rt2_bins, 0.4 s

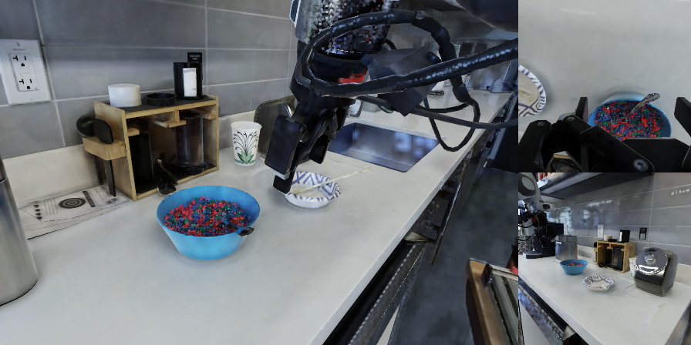R 433 108 175, 19 -18 -97, 19 97 -15, 88. Camera 331 472 339, 37 -84 -40, -90 -42 5

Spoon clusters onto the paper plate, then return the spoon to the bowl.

0 151 145 122 114 119 101 0
